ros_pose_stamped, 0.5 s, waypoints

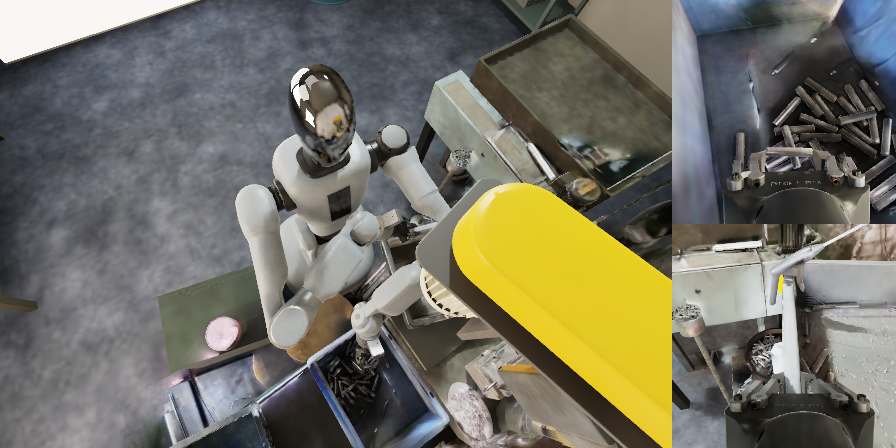R 221 251 90, 17 74 -65, 97 -22 0, 20. L 543 -99 -153, 46 -12 -88, -15 -99 6, 57. Camera 449 -196 1212, -32 16 -93, 45 89 0
right_pose: {position: {x: 0.2213, y: 0.2505, z: 0.0899}, orientation: {x: -0.710, y: -0.565, z: -0.328, w: 0.263}}
right_gripper: {position: 0.0196}
left_pose: {position: {x: 0.5426, y: -0.0993, z: -0.1526}, orientation: {x: 0.968, y: -0.064, z: 0.240, w: 0.046}}
left_gripper: {position: 0.0567}

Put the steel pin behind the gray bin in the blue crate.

right_gripper: {position: 0.0000}
left_pose: {position: {x: 0.5514, y: -0.1022, z: -0.1215}, orientation: {x: 0.969, y: -0.061, z: 0.235, w: 0.041}}
left_gripper: {position: 0.0754}
